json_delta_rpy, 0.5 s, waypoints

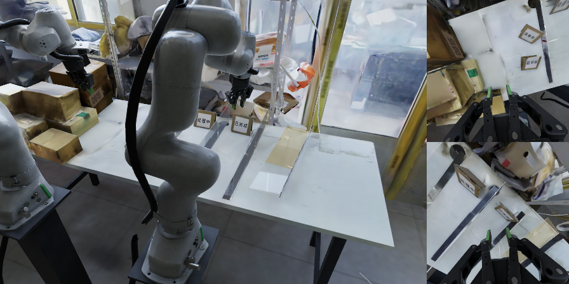R 638 -330 175, 16 8 -98, 72 -69 6, 41. L 420 307 263, 21 -3 -98, -18 -98 0, 40. Camera -494 -577 775, 78 25 -57, 31 -95 0

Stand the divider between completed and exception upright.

{"right": {"position": {"x": -56.5, "y": -145.9, "z": -3.4}, "rotation": {"roll": 7.9, "pitch": -4.3, "yaw": -33.1}}, "left": {"position": {"x": 0.0, "y": -0.1, "z": 0.0}}}
